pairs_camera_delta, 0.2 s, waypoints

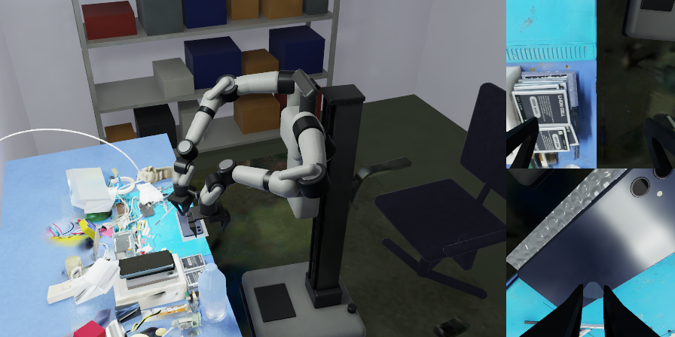R -260 162 1897, 1 82 57, -43 52 -74, 17. L -146 209 1681, 0 83 57, 96 -16 24, 88. Base. Camera 1249, 0 -83 -56

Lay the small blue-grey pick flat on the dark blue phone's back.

R: position x=+6 y=+3 z=+1 rotation rx=+0.0 ry=+0.0 rz=+0.1 grip=-5 | L: position x=+0 y=+0 z=+0 grip=+2 | base forward=+0 left=+0 turn_left=+0.0
